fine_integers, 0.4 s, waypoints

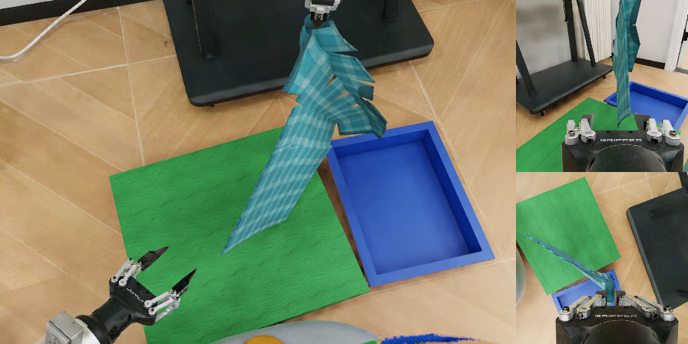R 530 -152 698, 22 -6 -97, 91 -34 22, 12. L 364 100 377, 57 -73 -38, -79 -62 0, 61. Camera 65 40 1208, 46 -11 -88, -24 -97 0
52983,-15193,69835,24294,16934,2152,1153,36423,10032,37736,20360,-9952,13752,6088

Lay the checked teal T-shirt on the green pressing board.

52968,-15276,69803,24216,16976,2217,0,35912,4992,36451,20301,-9769,13772,6014
